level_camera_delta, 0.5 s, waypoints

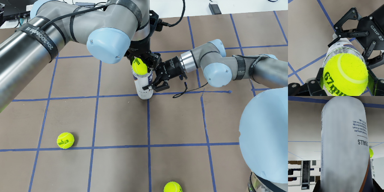R -50 668 368, -92 34 -18, 20 0 -98, 73. L -46 563 368, 0 100 0, 88 0 -48, 66. Camera 799, -6 91 41, 100 6 0

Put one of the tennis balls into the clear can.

R501504498499500499460 L500503500500500500461
